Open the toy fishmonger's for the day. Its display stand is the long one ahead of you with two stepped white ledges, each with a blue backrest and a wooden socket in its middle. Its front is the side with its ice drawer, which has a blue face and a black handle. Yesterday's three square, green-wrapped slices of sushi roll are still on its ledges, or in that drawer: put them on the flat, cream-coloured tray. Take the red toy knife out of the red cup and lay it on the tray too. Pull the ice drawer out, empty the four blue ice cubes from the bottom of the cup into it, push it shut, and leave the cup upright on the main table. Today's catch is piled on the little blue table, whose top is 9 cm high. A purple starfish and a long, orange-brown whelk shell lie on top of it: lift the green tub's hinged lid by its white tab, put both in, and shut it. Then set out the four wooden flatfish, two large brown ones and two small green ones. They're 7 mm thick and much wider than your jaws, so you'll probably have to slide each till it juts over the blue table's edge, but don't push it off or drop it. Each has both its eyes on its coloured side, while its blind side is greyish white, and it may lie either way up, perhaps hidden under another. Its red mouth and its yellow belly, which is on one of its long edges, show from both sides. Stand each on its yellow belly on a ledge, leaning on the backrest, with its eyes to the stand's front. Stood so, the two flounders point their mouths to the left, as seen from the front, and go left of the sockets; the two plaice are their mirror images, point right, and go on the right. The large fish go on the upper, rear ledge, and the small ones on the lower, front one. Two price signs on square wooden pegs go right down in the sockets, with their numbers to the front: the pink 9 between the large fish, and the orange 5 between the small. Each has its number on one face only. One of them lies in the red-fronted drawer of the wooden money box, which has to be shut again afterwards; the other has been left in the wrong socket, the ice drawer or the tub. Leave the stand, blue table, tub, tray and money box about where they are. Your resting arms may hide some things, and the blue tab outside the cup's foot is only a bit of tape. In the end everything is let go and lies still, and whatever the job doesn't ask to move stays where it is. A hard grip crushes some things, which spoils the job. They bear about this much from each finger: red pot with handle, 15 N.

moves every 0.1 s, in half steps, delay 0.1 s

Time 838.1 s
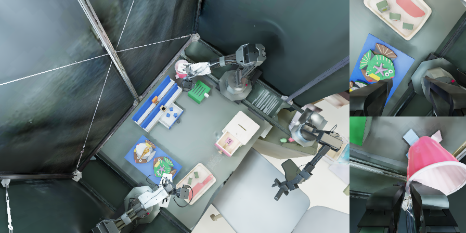C577 R523851406497592539598511482003 L486822228501600500513499599052

R493496501
R493494501
R493496501
R493496501
R493496501
R493496501
R493502501
R494508502501500502500
R494512502
R496512501
R496514501
R496518501
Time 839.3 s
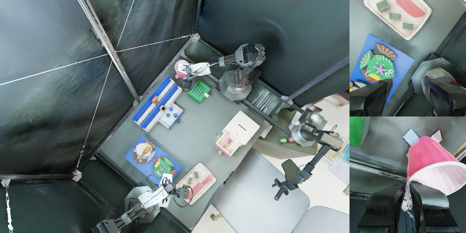C577 R522852406496592540598511482003 L486822228501600500513499599052

R496514501
R496514501
R496518501
R500500500
R500500500
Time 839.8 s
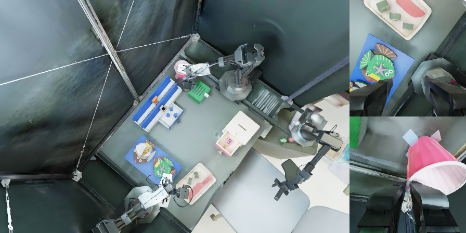C577 R522853406496591540598512483003 L486822228501600500513499599052

R502502499
hold
R500500500500500500527
R499502498500500500527
R497500500500500500517
hold
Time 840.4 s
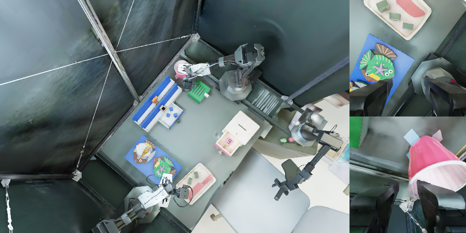C577 R523853406496591540598512482028 L486822228501600500513499599052

hold
R494500499
R494500499
R494500499
R494500499
R496502498
R494500499
R496500498
R496500498
R494500499
R496502498
R494500499
R496500498
R496500498
R494500499
R494500499
R496502498
R493500498
R494500499
R496500498
R496500498
R496502498
R496502498
R494500499
R496500498
R496500498
R496502498
R496502498
R491458492500498503500
R489418483499498506500
R477422455493504508489
R471450431488512507489
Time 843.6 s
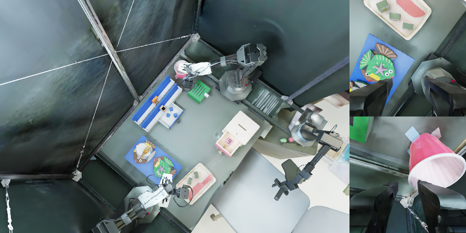C577 R523847404497592540598511482027 L486822228501600500513499599052

R469474422485514504494
R468488418485514504489
R467498416484516505490
R465502413484516505495
R472500435488512504500
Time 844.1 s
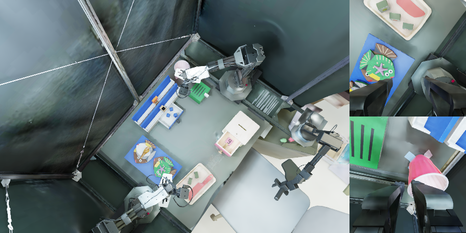C577 R518843388499595531595510470009 L486822228501600500513499599052

R472504435487512506500
R470508430485514507500
R466510418483514508500
R471506434488510507500
R471508434487510506491
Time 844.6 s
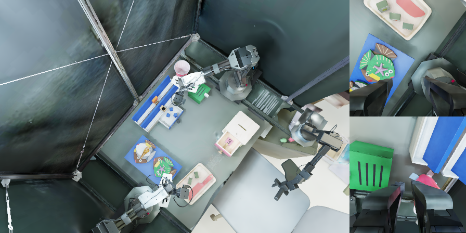C577 R514846374501598522591508460009 L486822228501600500513499599052

R467510426485514507491
R464512416482516506500
R470508432487510506500
R471512434487510506500
R469516428485514507500
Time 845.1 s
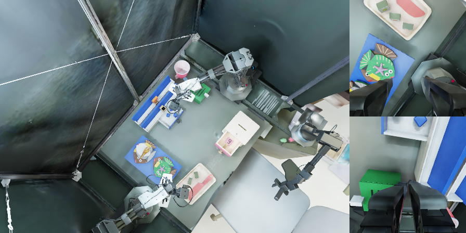C577 R510850360502599513587505451000 L486822228501600500513499599052

R468522418483516508500
R472512433486510508500
R474512441488508507500
R475514449489510506500
R474516451489510506500
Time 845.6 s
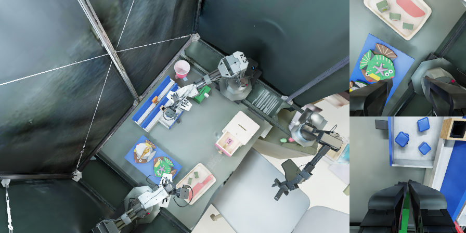C577 R507855348501600505582503443000 L486822228501600500513499599052

R475512456489508506500
R477506462491506507500
R481504466492504506500
R482500471492504506500
R483498472494504505500
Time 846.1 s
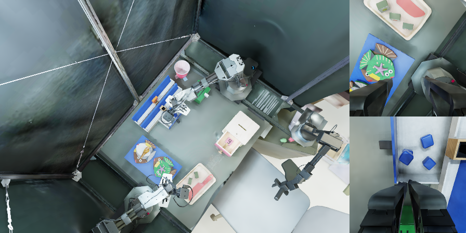C577 R505860342500600501579501439000 L486822228501600500513499599052

R483496478494504505500
R487496487
R491498495498502504500
R494500499
R494498499
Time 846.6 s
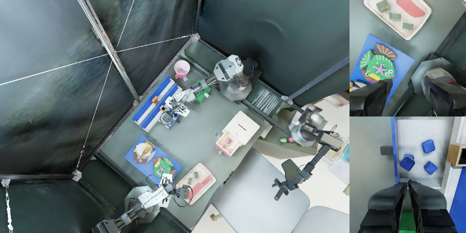C577 R504861340500600500579500438000 L486822228501600500513499599052

R496498498
R495496497
R495496497
R495496497
R495494497
R495496497
R493496498
R495496497
R495496497
R493496498
R495498497
R496496498
R495496497
R496496498
R495496497
R493496498
R495496497
R496496498
R495496497
R495496497
R495496497
R495496497
R496496495
R495496497
R489502496
R485510491
R491522495
R493524498498502501500
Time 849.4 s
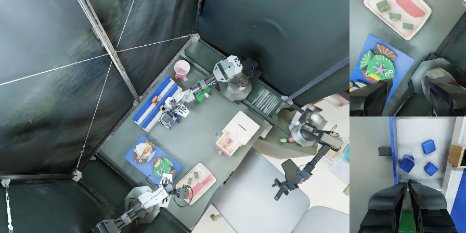C577 R504863340500600500578500438000 L486822228501600500513499599052

R496526498
R497528500
R497518500
R497508500
R489498489
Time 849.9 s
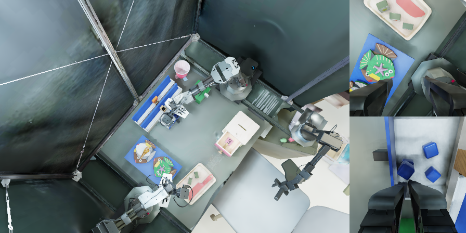C577 R503868340500600500578500438000 L486822228501600500513499599052

R480492478498500504500
R478488479
R479488473
R477488475
R476488473
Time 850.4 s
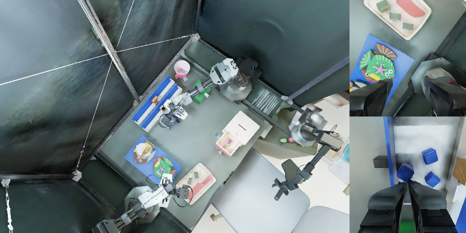C577 R501868337500600500578500438000 L486822228501600500513499599052

R479490476
R478490479
R480490478
R478488479
R480486478
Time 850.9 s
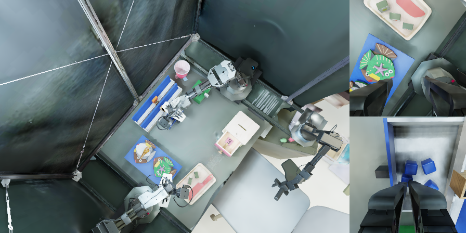C577 R499868334500600500578500438000 L486822228501600500513499599052

R485488484
R487488487
R488490491
R489488493
R495492494
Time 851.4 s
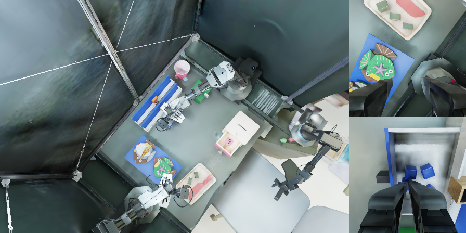C577 R497868333499600500578500438000 L486822228501600500513499599052

R495492494
R495492494
R495492494
R493492495
R495492494
R495492494
R495492494
R495492494
R495492494
R495492494
R495492494
R493492495
R496494495
R497496500
hold
R499496498
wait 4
R503464498
R510432497
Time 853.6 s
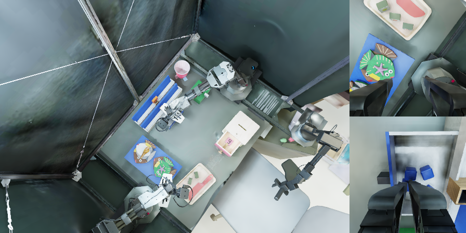C577 R497867332499600500578501438000 L486822228501600500513499599052

R511422494502488503514
R513432490507476505506
R511454489512466506500
R511468489514460504500
R509476488515458503500
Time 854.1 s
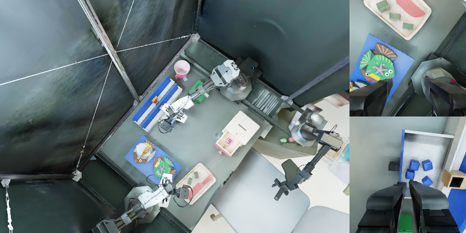C577 R500856330497600505586505450002 L486822228501600500513499599052

R509478488515458503500
R510484490515458503505
R511488491517458505505
R513494494517458502500
R519498498518458501500
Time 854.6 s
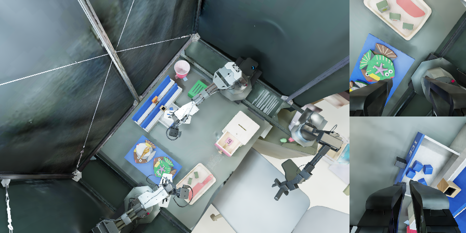C577 R502854327492599515598511481004 L486822228501600500513499599052

R519502498520458500500
R518502496518458501500
R515502496518458501500
R516504495517458502500
R515504493517458502500
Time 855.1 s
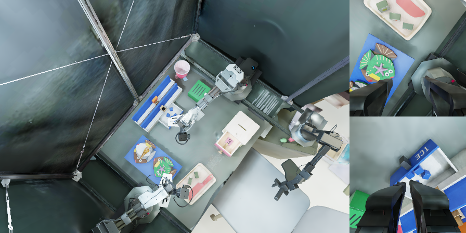C577 R504854325485596524598512514004 L486822228501600500513499599052

R513506494517458502500
R515508496518458501500
R516510498518458501500
R515510496518456501500
R515512496518456501500
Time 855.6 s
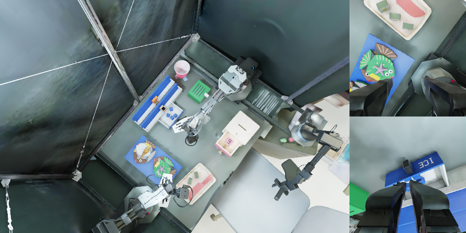C577 R507856322475593528588510546004 L486822228501600500513499599052

R513516497518458501500
R513518497520458502500
R513522500517466502500
R511522501513474500500
R509522505512480499500
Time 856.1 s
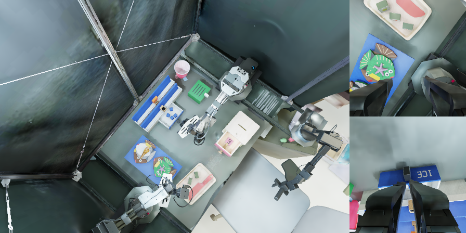C577 R509860320464589529571505570004 L486822228501600500513499599052

R509522508512484499500
R509524508510484497500
R509524508510486497500
R505518509508492497500
R505514506506496498500
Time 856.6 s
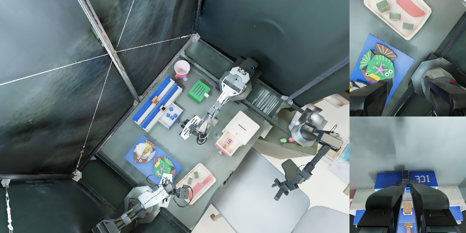C577 R510862319461587528563504577004 L486822228501600500513499599052

R505514509505498496500
R505514509505498496500
R505512509506498498500
R506512511506498498500
R505514509505498496500
R505512509505498496500
R506514511505498496500
R506512511506498498500
R504512512506498498500
R504512512506500498500
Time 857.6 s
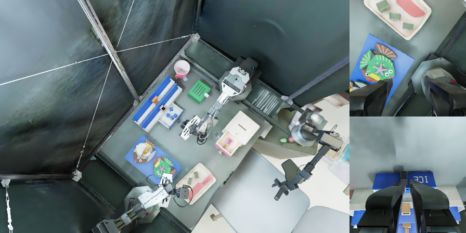C577 R510862318460587528562504578004 L486822228501600500513499599052

R506512513506500498500
R506512511505498496500
R506514511505498496500
R506512511505500496500
R504512512506500498500
R506512513508500497500
R506512513508498497500
R506512511505498496500
R506514511505498496500
R505512509505498496500
R504512512506500498500
R506512511506498498500
R506514511505498496500
R504514512505498496500
R504512512506500498500
R506510511506498498500
R504510512506500498500
R505542516508500497500
R503572520508500497500
R503566520508498497500
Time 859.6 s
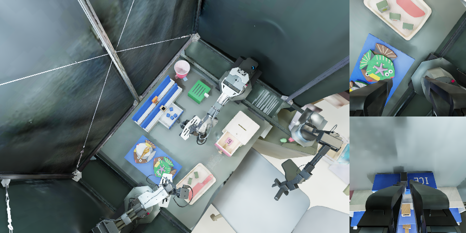C577 R510864319460587528563504578004 L486822228501600500513499599052

R494552528506500495500
R484546538506502495500
R467534549506502498500
R458524556506500498500
R451512554
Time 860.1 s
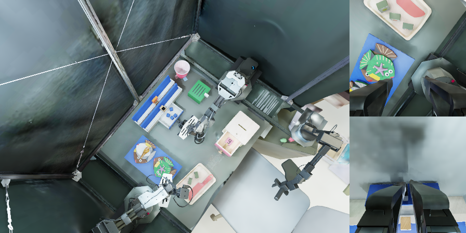C577 R507872321460587528562503578004 L486822228501600500513499599052

R449510555506500498500
R448508554
R450506550
R461504541
R469508535
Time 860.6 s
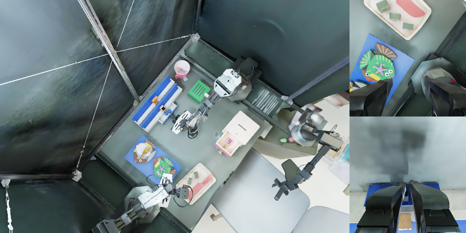C577 R496872329460587528562503579004 L486822228501600500513499599052

R472506532
R474506531
R483508526
R484506525
R483506524
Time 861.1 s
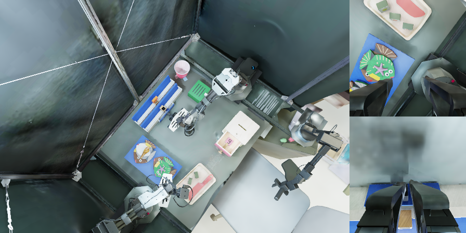C577 R492872332460587528562503579004 L486822228501600500513499599052

R481508525
R483508524
R495508519
R500508516
R502508516
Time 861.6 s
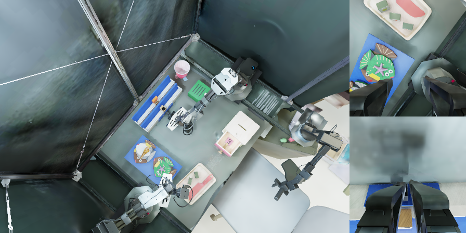C577 R490872334459587528562503579004 L486822228501600500513499599052

R503508513
R501508514
R502508516
R502508516
R502508516
R502508516
R502508516
R502508516
R502508516
R504508515
R501506512
R500506510
R500504510
R499504508
R501504507
R501502507
R499504508
R499504508
R518492494
R536478482
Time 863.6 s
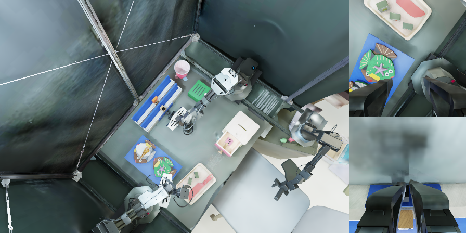C577 R491873335460587529561502579004 L486822228501600500513499599052

R531436475499500498507
R520400467493498501507
R491376495488500497519
R468366520484500492516
R453368544480504488525
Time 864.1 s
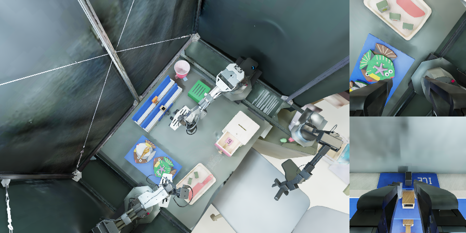C577 R494859333464589528561500579021 L486822228501600500513499599052

R446372558479506483518
R445390559475504479523
R443398557474502477515
R441406564473502475508
R438416570472502471500
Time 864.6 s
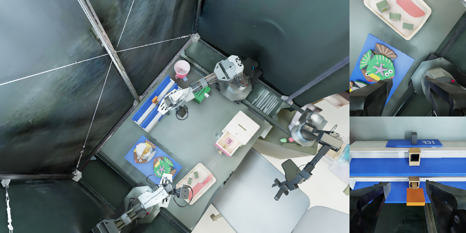C577 R483836348480597516562500578055 L486822228501600500513499599052

R449448555477500477500
R464478536482500484500
R476494514487498490500
R481498502489496493500
R484496505492498496500
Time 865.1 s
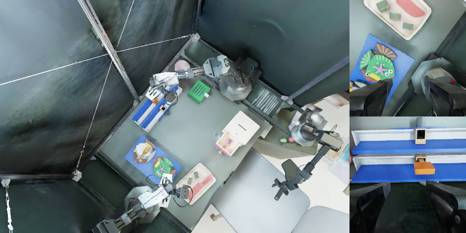C577 R474829360495600503563500577055 L486822228501600500513499599052

R485494507492498496500
R485494507493500498500
R487494506493498498500
R488494501494498499500
R495496494
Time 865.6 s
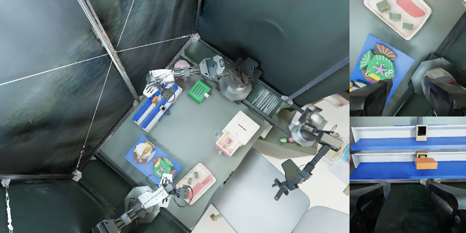C577 R472830362499600500563500577055 L486822228501600500513499599052

R498496491
R499496488
R500496490
R501494489
R501496492
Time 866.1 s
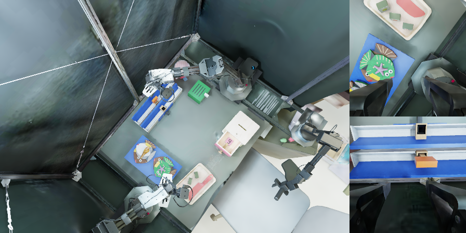C577 R471830362499600499563501577055 L486822228501600500513499599052

R501496492
R501494492
R501494492
R501494492
R502496493
R501494492
R502494493
R502494493
R502494493
R501494494
R502492493
R502492493
R502492493
R502492493
R501492494
R501494494
R501492494
R500492497
R501494494
R501492494
R501492494
R496494465
R493498439
R492498435
R495516442
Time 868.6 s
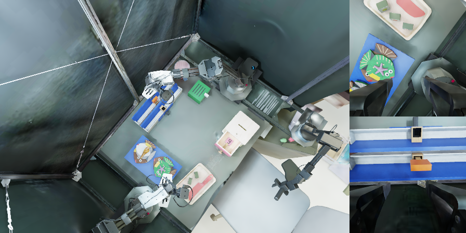C577 R471830358499600499563501577055 L486822228501600500513499599052

R496526462
R495534471500498500500
R500526480
R502526486
R501524489
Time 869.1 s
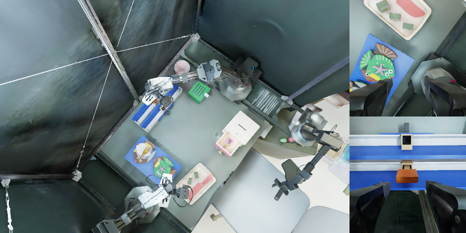C577 R470835352499600499562502578055 L486822228501600500513499599052

R501524492
R501522489
R503524488
R504520489500500500500
R502516493
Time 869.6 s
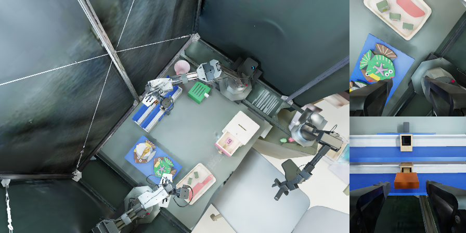C577 R470839352499600499562502578055 L486822228501600500513499599052

R499510496
R502504496
R501500494
R502498496
R502496496
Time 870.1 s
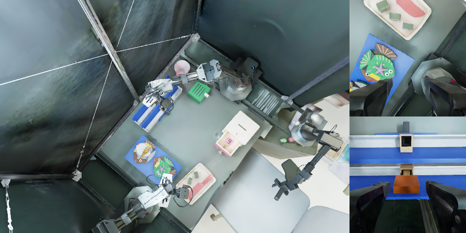C577 R470841352499600499562502578055 L486822228501600500513499599052

R502496496
R501496494
R499496496
R501496494
R501498494
R500496497
R500496497
R500496497
R501498494
R499496496
R502498496
R500496497
R500496497
R502496496
R500496497
R502496496
R500496497
hold
R500496497
R500496497
hold
R502496496500500500472
R500496497500500500472
R500496497500500500484
R500496497500500500490
R500496497500500500490
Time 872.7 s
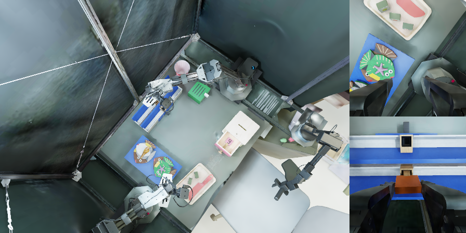C577 R470841352499600499562501578038 L486822228501600500513499599052

R500496497500500500491
R500496497
R499496498
R500498497
R500496497
R500496497
R499496498
R499496498
R499496496
R499496496
R499498496
hold
R499498496
R499498496
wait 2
R500504497
hold
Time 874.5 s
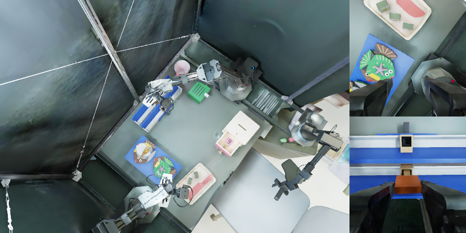C577 R470841352499600499562501578038 L486822228501600500513499599052

hold
R500504497
hold
R496474498
R494446499498500501490
R502428506500506503490
R511424511500512503490
R526452523500526497490
R536472530502536496490
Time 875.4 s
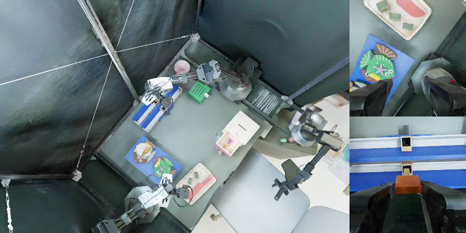C577 R471832352501600499566500575038 L486822228501600500513499599052

R542484533503542495490
R541494536503544495490
R538496539503546495490
R534494540503546495490
R534496537503546495490
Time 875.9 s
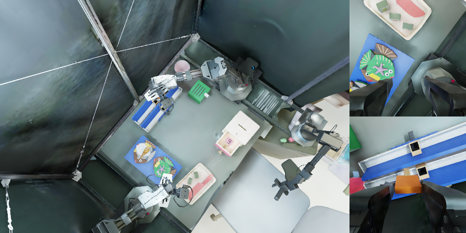C577 R479830355505600500586495550038 L486822228501600500513499599052

R533496535503546498490
R532496531503544498490
R529496528504544499490
R527498527506546498490
R525498526504546499490
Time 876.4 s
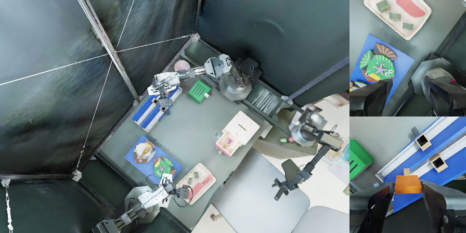C577 R485831359509600501597491521038 L486822228501600500513499599052

R524498527504546499490
R521496524506546501490
R521498524506546501490
R519498521506546501490
R519498521504546502490
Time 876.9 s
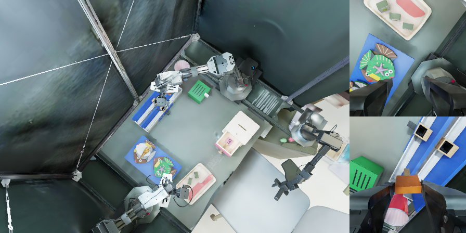C577 R490832361511599502598489482038 L486822228501600500513499599052

R516500520506546501490
R514500517504544502490
R514500514504544502490
R513500513505546503490
R512500509504546502490
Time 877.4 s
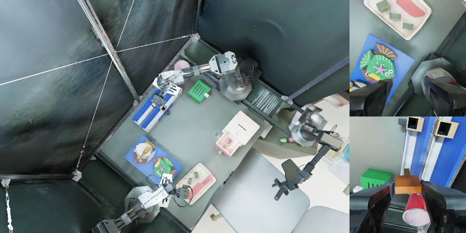C577 R493833362512599502587491452038 L486822228501600500513499599052

R511500507504544502490
R509500505505544503490
R507500502505542503490
R506500498505542503490
R505500493505542503490
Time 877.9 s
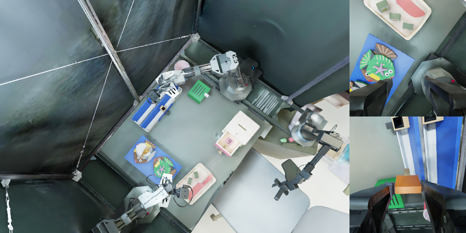C577 R494834361511599502562495422038 L486822228501600500513499599052

R502502493505542503490
R499506493505542503490
R495510494505544503490
R493512491505544503490
R489512489505542503490
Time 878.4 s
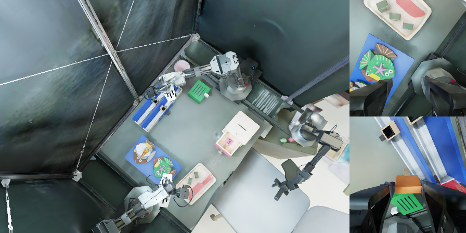C577 R494835358510599502532499405038 L486822228501600500513499599052

R486512486504542505490
R482506484503542508490
R478506482503542508490
R477506480503542508490
R475506479503542508490
